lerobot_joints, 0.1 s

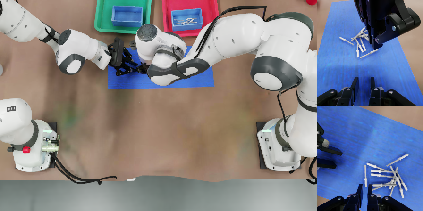R joints 48 34 14 -110 -10 142 46, 283 22 38, -3 -2 -100, 39 -92 0, 13. L joints 16 51 -42 -144 46 196 40, 313 104 17, -7 -69 -72, -99 11 0, 24. Camera -158 -23 1257, 23 1 -97, 0 -100 -1
{"right_j1.pos": 48.4, "right_j2.pos": 34.4, "right_j3.pos": 13.8, "right_j4.pos": -110.0, "right_j5.pos": -10.1, "right_j6.pos": 141.8, "right_j7.pos": 46.0, "right_grip.pos": 14, "left_j1.pos": 15.9, "left_j2.pos": 51.1, "left_j3.pos": -42.2, "left_j4.pos": -143.8, "left_j5.pos": 46.1, "left_j6.pos": 196.1, "left_j7.pos": 39.8, "left_grip.pos": 27}

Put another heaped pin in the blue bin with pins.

{"right_j1.pos": 49.6, "right_j2.pos": 34.8, "right_j3.pos": 12.7, "right_j4.pos": -110.5, "right_j5.pos": -11.8, "right_j6.pos": 144.4, "right_j7.pos": 47.1, "right_grip.pos": 15, "left_j1.pos": 15.9, "left_j2.pos": 51.3, "left_j3.pos": -42.1, "left_j4.pos": -143.5, "left_j5.pos": 46.0, "left_j6.pos": 195.9, "left_j7.pos": 39.7, "left_grip.pos": 28}
